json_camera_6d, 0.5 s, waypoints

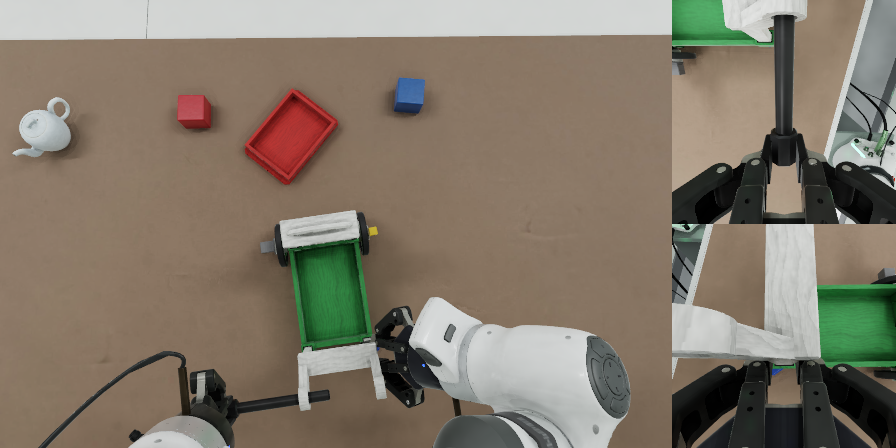R 54 194 689, -57 17 81, -13 -98 11, 23. L -144 242 590, -2 12 99, 14 98 -12, 22. Camera 873, 0 -12 -99
{"right": {"position": [0.054, 0.194, 0.689], "rotation": [-0.813, 0.043, -0.580, -0.132, -0.985, 0.112], "gripper": 0.023}, "left": {"position": [-0.144, 0.242, 0.590], "rotation": [0.990, -0.136, 0.034, 0.139, 0.983, -0.119], "gripper": 0.022}}

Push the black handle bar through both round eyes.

{"right": {"position": [0.053, 0.194, 0.689], "rotation": [-0.812, 0.044, -0.582, -0.133, -0.985, 0.111], "gripper": 0.000}, "left": {"position": [-0.122, 0.238, 0.590], "rotation": [0.990, -0.138, 0.011, 0.138, 0.983, -0.125], "gripper": 0.000}}
